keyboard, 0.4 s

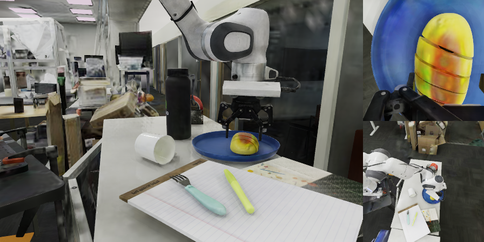R 180 211 709, 0 100 7, -97 -2 25, 88. Camera 238, 0 22 98, 100 0 0

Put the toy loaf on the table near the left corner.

> a1 f6
